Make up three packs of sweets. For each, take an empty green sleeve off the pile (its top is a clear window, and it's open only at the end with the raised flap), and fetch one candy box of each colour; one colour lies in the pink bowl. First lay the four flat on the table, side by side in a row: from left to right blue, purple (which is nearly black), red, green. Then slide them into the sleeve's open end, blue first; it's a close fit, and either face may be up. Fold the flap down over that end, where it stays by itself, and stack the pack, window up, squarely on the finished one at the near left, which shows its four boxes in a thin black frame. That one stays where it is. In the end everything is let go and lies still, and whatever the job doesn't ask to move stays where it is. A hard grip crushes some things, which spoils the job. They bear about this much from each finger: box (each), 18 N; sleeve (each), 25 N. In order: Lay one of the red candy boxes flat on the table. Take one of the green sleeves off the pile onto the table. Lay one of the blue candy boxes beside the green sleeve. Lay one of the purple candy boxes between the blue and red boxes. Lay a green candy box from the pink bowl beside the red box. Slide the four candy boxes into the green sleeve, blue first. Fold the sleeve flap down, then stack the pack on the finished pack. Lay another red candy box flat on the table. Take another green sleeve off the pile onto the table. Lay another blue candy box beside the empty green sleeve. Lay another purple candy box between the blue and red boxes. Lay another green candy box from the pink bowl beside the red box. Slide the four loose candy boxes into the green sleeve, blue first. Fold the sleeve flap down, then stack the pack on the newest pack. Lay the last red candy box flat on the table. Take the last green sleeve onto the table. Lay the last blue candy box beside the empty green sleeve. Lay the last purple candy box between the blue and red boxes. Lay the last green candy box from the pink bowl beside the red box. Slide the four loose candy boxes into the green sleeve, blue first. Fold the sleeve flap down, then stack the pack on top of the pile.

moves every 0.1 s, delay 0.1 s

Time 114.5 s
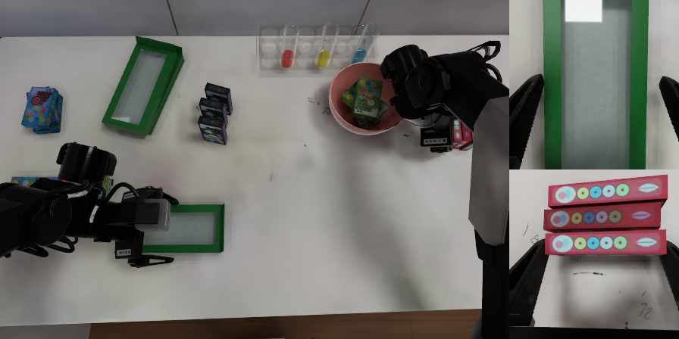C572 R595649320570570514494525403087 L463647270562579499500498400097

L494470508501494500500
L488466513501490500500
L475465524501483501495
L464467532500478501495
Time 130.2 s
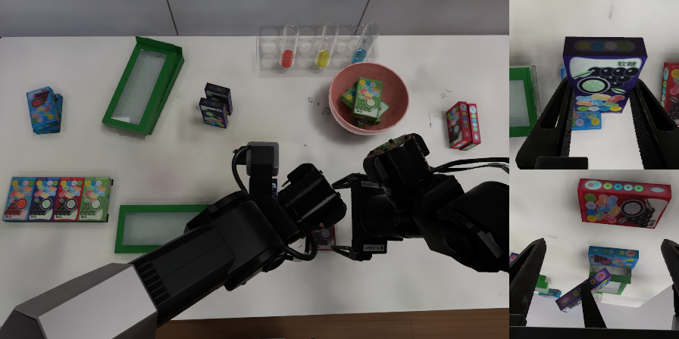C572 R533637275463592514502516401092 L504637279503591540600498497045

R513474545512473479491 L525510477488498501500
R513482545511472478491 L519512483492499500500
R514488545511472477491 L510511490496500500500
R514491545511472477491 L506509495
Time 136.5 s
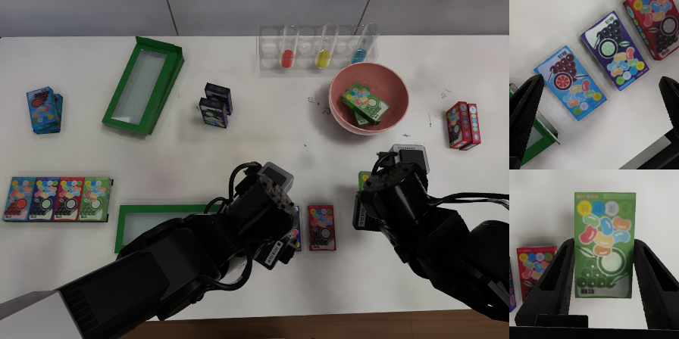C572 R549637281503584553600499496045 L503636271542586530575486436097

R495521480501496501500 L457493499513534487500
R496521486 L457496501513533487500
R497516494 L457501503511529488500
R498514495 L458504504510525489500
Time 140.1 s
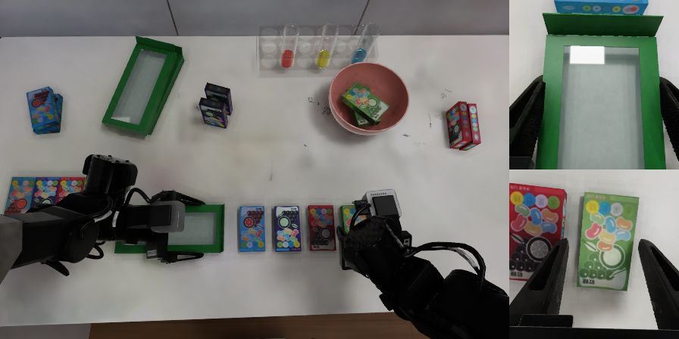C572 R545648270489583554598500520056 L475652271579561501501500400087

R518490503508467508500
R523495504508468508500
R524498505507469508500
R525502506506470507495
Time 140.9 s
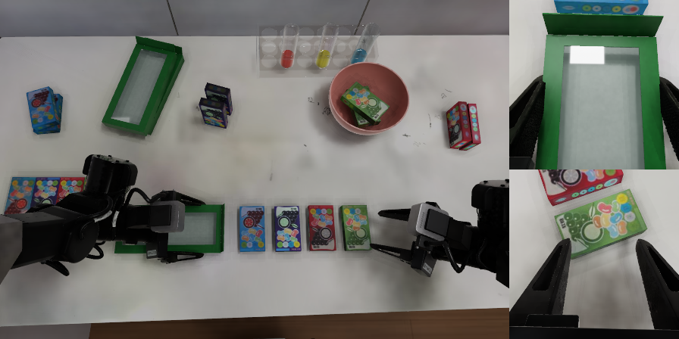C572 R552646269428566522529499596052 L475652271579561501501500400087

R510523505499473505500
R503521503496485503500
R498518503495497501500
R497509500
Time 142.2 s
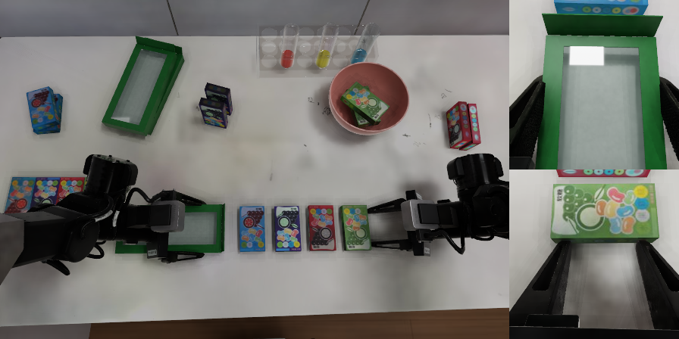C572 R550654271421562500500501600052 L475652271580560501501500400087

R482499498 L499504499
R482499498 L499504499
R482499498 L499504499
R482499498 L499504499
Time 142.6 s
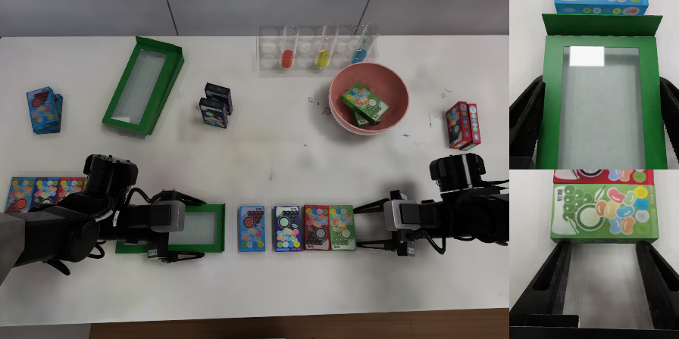C572 R543654271421562500500500600052 L476652271580560501501500400087

R482499498 L499503499
R482499499 L499503499
R482499499 L499503500
R482500498 L499503500
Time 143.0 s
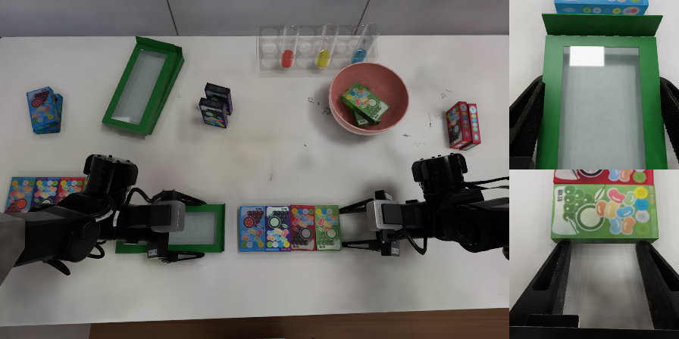C572 R537654271421562500500500600052 L476652271580560501501500400087

R482500498 L499503500
R485500498 L499503500
R488500498 L499503499
R493500498 L499503500
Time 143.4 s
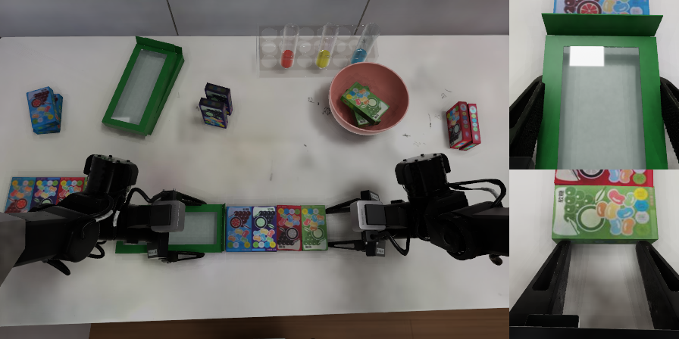C572 R532653271421562500500499600052 L476653271580560501501500400087

R497500499 L499503500
L499503499
L499503499
L499502500
L499502500
L499502499
L499502500
R498500500 L499502500
R495500500 L499502499
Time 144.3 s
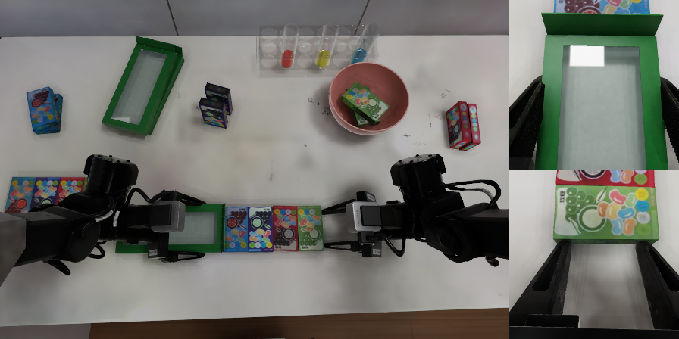C572 R530653270421562500499499600052 L476653271580560501501500400087

R493500500 L499502500
R492500499
R494500499
R493501500
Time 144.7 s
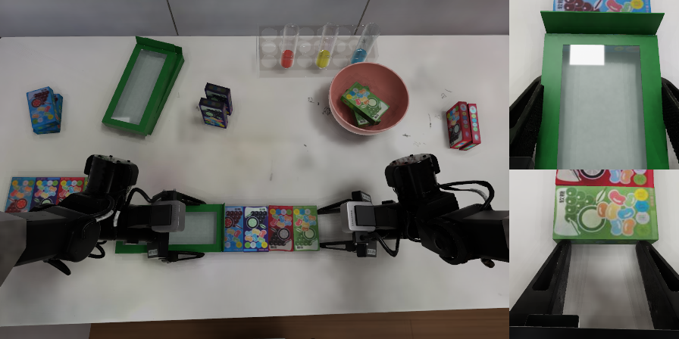C572 R528653270421562500499499600052 L475653271580561501501500400087

R493501500
R492501500
R492500500
R492500500
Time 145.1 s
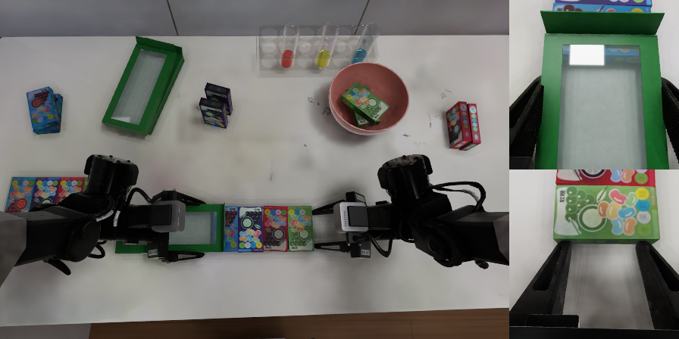C572 R526653270422562500499500600052 L475653271580561501501500400087

R491500501
R491500501
R491500501
R491500501
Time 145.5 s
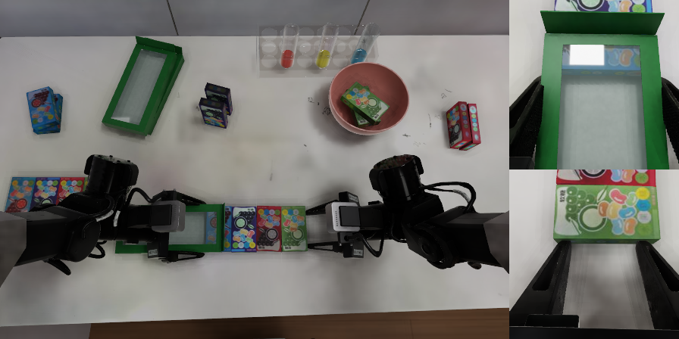C572 R523653270422562500499500600052 L475653271580561501501500400087

R491500501
R492500501
R492500501
R492500501
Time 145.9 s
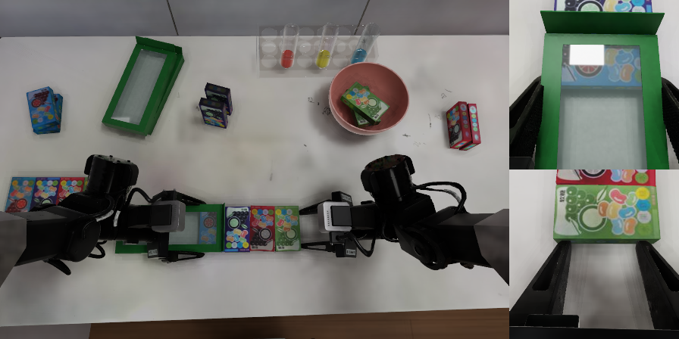C572 R520653270422562499499500600052 L475653271580561501501500400087

R491500500
R491500500
R491499500
R491499501
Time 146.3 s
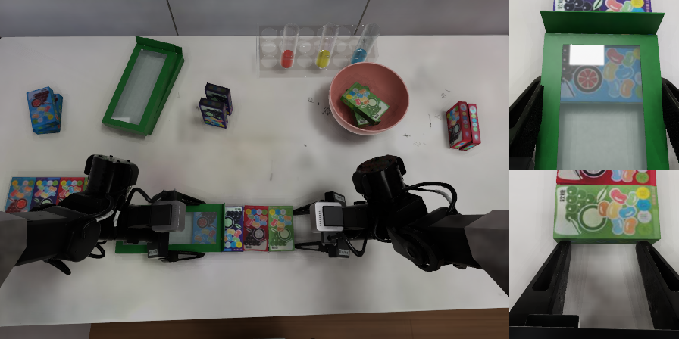C572 R516653270422562499499500600052 L475653271580561501501500400087

R491500501
R492500501
R492500500
R491500500
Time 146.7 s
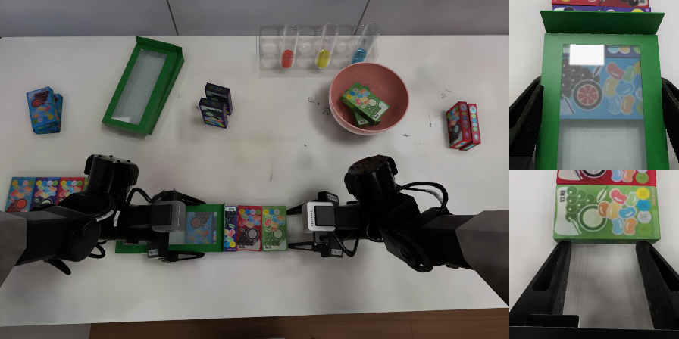C572 R514653270422562499499500600052 L475653271580561501501500400087

R491500500
R491500501
R491500501
R491499501
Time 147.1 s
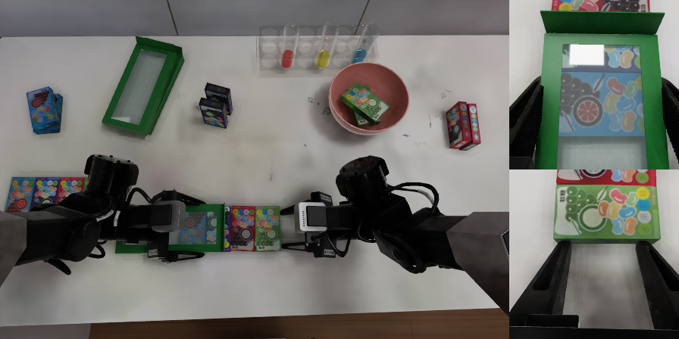C572 R511653270422562499499500600052 L475653271580561501501500400087

R491500500
R492500500
R495500500
R498500501
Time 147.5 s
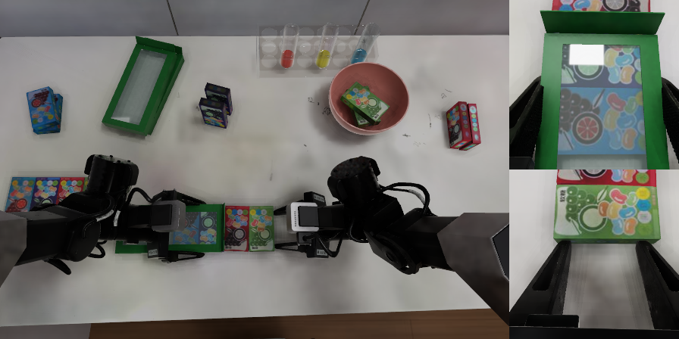C572 R508653270422562499499500600052 L475653271580561501501500400087

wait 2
R498499501
R496499501
R493499501
R492500501
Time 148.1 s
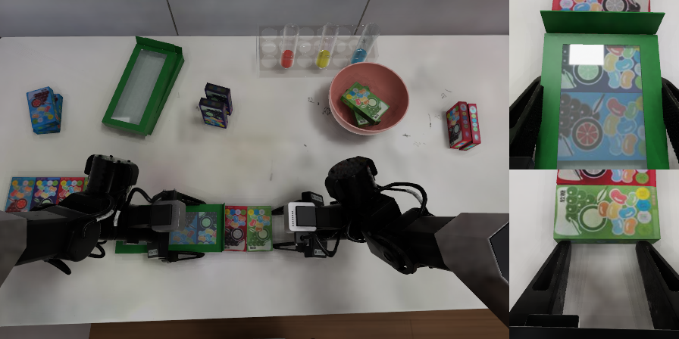C572 R507653270422562499499500600052 L475653271580561501501500400087

R493500500
R493500500
R493500500
R492500500
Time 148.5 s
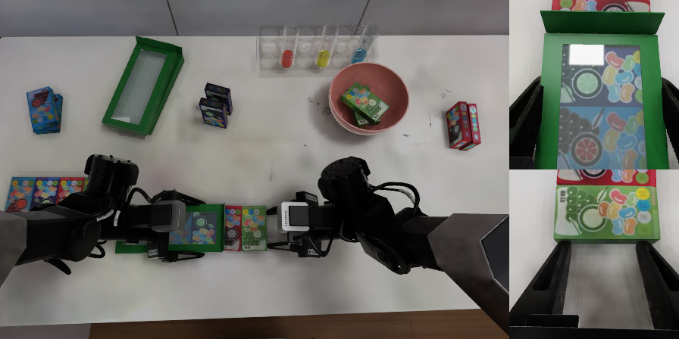C572 R505653270422562499499500600052 L475653271580561501501500400087

R492500500
R491500500
R491500501
R491500501
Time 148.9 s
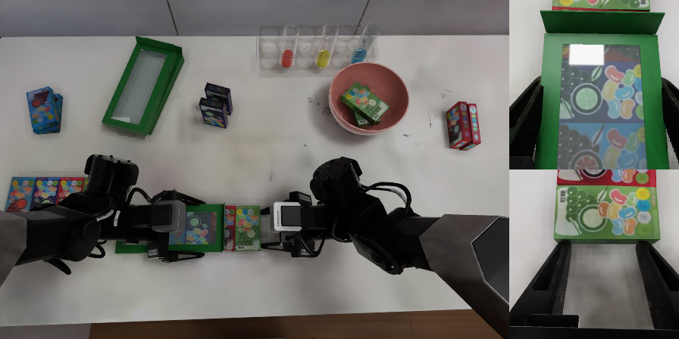C572 R501653271422562500499500600052 L475653271580561501501500400087

R492500500
R492500500
R491500500
R492500500
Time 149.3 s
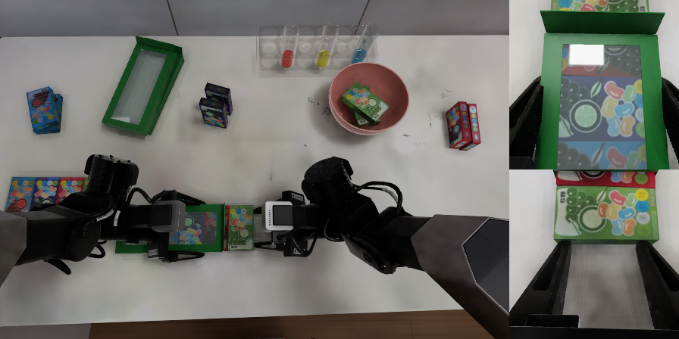C572 R499653271421562500499499600052 L475653271580561501501500400087

R492501499
R492501500
R492500500
R492501499
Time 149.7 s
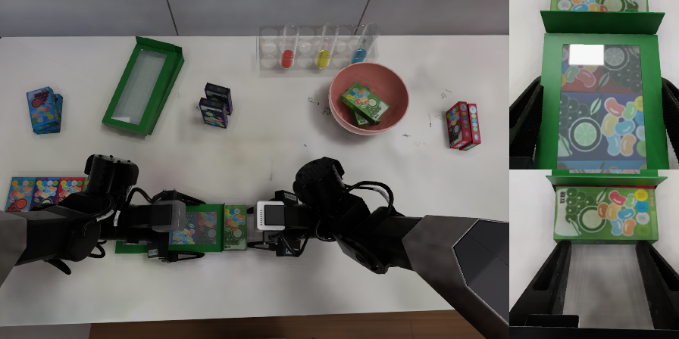C572 R496653271421562500499499600052 L475653271580561501501500400087

R492501499
R492501499
R492500500
R492501499
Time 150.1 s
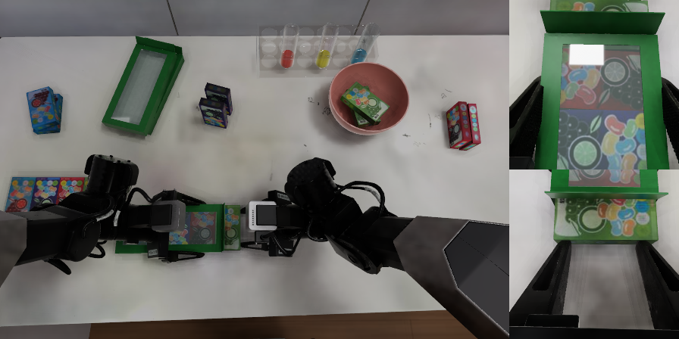C572 R493653271421562500499499600052 L475653271580561501501500400087

R492501499
R491501499
R491500500
R492501499
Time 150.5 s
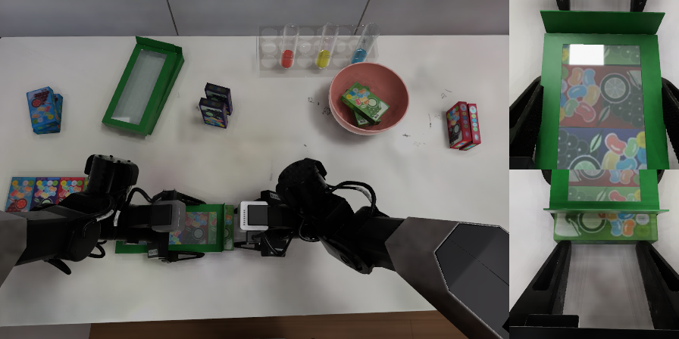C572 R489653271421562500499499600052 L475653271580561501501500400087

R492501499
R492502499
R492501499
R492501499
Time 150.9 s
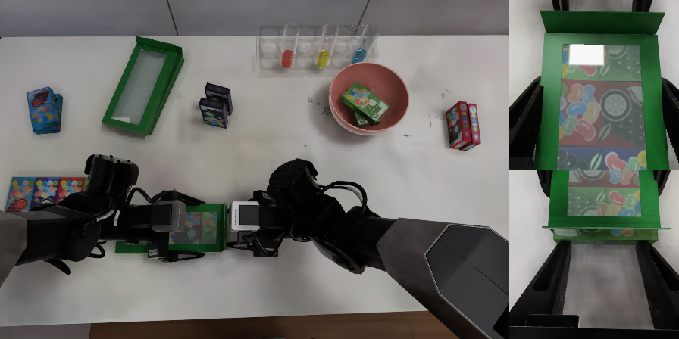C572 R486653271421561500499499600052 L475653271580561501501500400087

R492501500
R493501500
R496502499
R499501499
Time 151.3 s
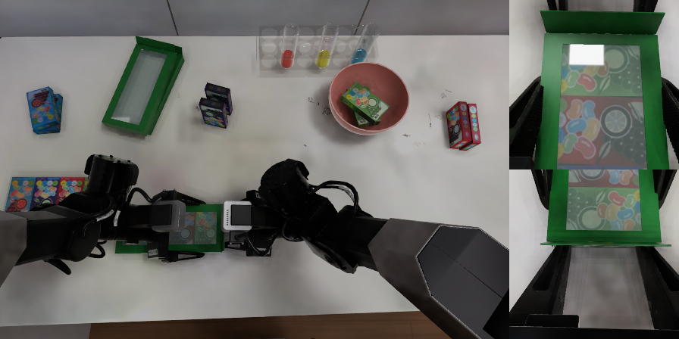C572 R484653271421562500499499600052 L475653271580561501501500400087

hold
hold
R505499499 L500500499500500501504
R511498499
R514490500 L500499500
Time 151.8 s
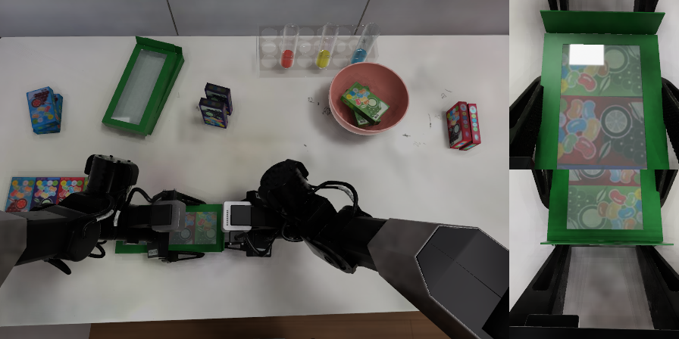C572 R484653270422562499499500600052 L475653271580561501501500400087

R513480502
R505473503
R498471503
R490478503
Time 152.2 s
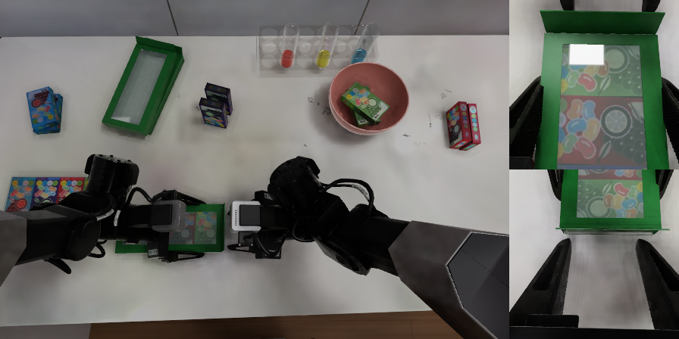C572 R487647270422563498498501600052 L475653271579561501501500400087

R485488502
R490503499
R497514498
R506521499
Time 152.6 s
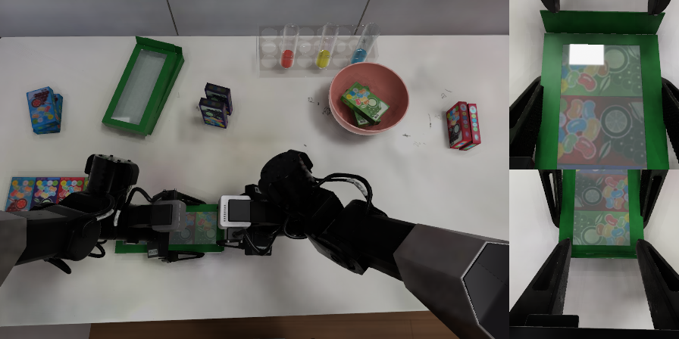C572 R483644271421561500499498600052 L475653271579561501501500400087

R511522500
R513521500
R513522500
R509516500
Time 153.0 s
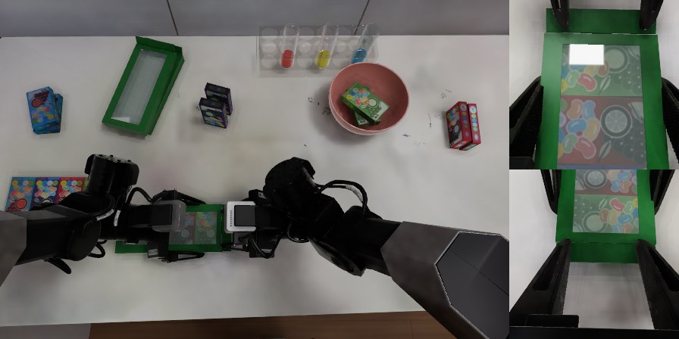C572 R485649270420560500498498600052 L475653271579561501501500400087

R506512500
R499506501
R495503501
R493502501
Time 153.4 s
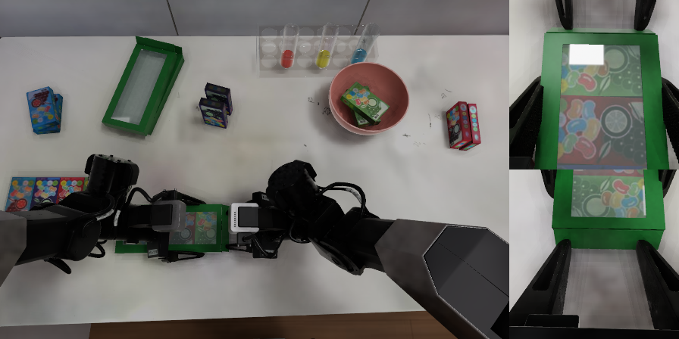C572 R486653270421561499499499600052 L475653271579561501501500400087

R492501500
R494501500
R496500500
R500499499
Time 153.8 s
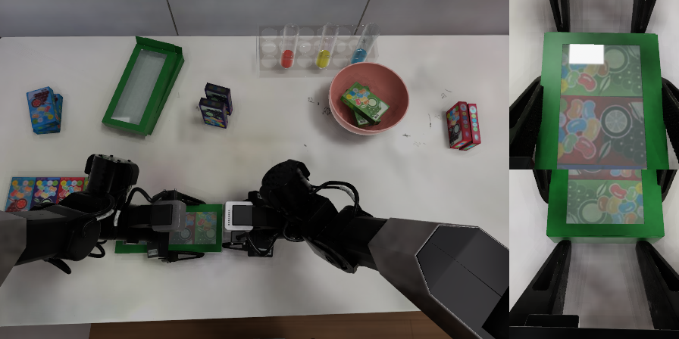C572 R485654271422562500499500600052 L475653271579561501501500400087

R504498499
R509496500
R514495501
R511495501
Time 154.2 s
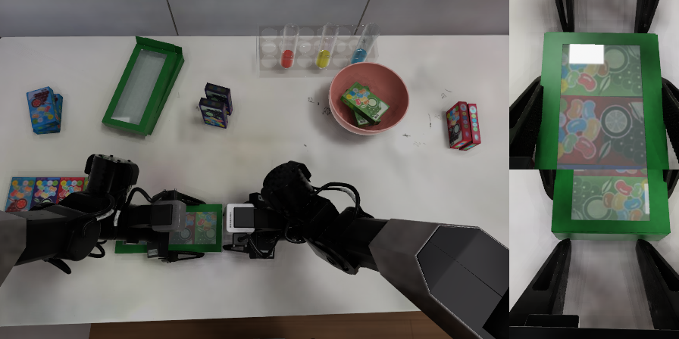C572 R486654270422562498498500600052 L475653271579561501501500400087

R506496502
R503497501
R502498501
R502499501
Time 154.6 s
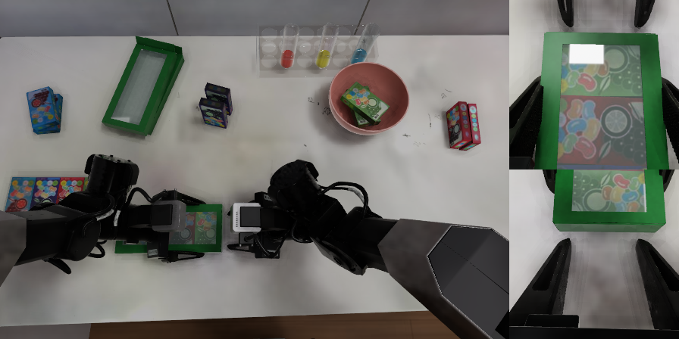C572 R488653270422562499499500600052 L475653271579561501501500400087

R502499501
R502499501
hold
hold
hold
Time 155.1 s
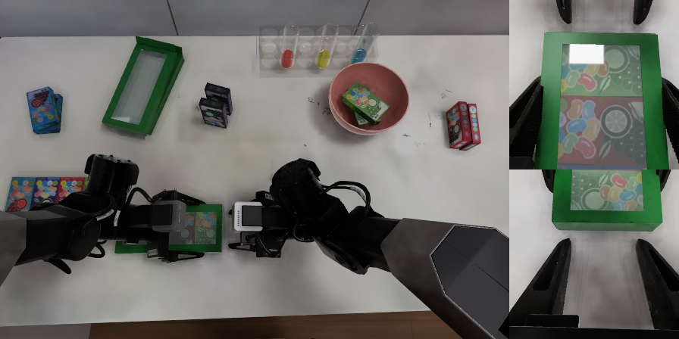C572 R488652270421562499499499600052 L475653271579561501501500400087

hold
R504497500499500501500 L500494500
R508493500499501501500 L500488500
R514486504497507498500 L498480501
R518480506494511496500 L498472503503500498500
R528474511491519493540 L486467510504501497500
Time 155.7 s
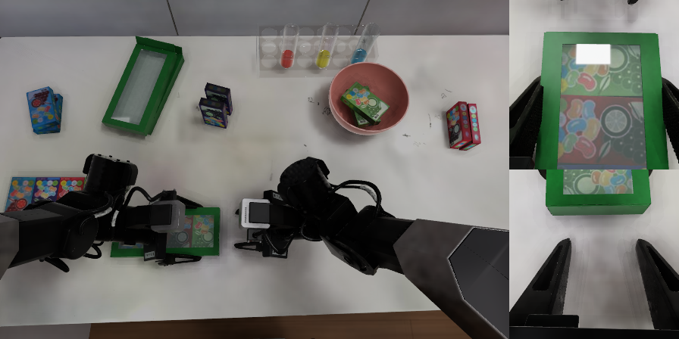C572 R492650270423564500504504600052 L474652269577564498502495400087

R536471517488526491540 L475463516506501496500
R543468523485535491532 L458468524504499496500
R548469527484541490513 L447471527504499496500
R548474526485543490500 L441479530503498497500
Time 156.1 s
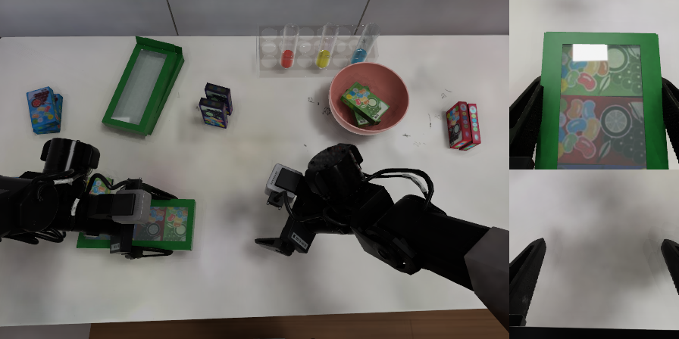C572 R507643276437577514546523586096 L461642272577563497498497400087

R546478526487545490500 L440487528503498497500
R544483524488545491500 L445493526503497497500
R542485523490545491500 L449496524502497498500
R542488523492545491500 L456500521503498499500
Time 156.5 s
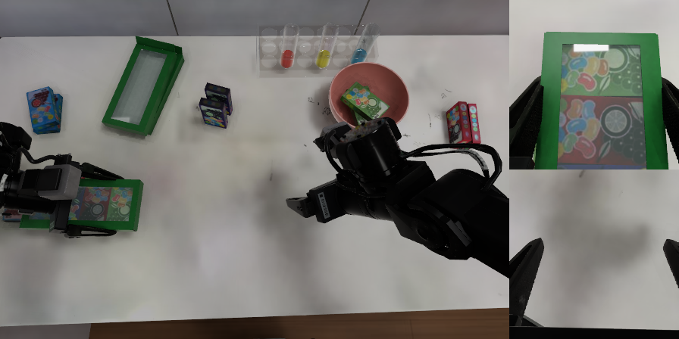C572 R526637285465589529591525533098 L438640279579562496498497400087

R540491523494545492500 L461503519504498499500
R540495522496545491500 L471505515504498499500
R540497522497544491500 L478507512503498499500
R540499522500543491500 L488507508504499499500
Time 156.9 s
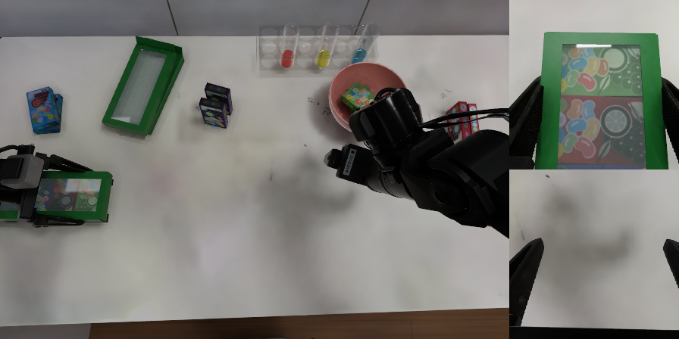C572 R543632294498594535593515467098 L424643284579561497498496400087

R542500523502543490500 L494506507504499500500
R543502523503542489500 L497501506504499500500
R544503524505541488500 L499497506504499499500
R546506526508540488500 L500495506505499499500
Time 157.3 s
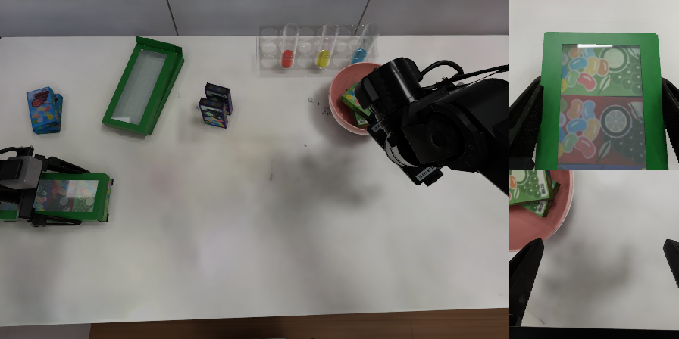C572 R560628302531590532557509418098 L422647284579562496498496400087

R548509527509538487500 L500494506504499500500
R548511525509532488500 L500494506504499500500
R545514524508527489500 L500495506504499499500
R540515518506521491500 L500496505504499500500
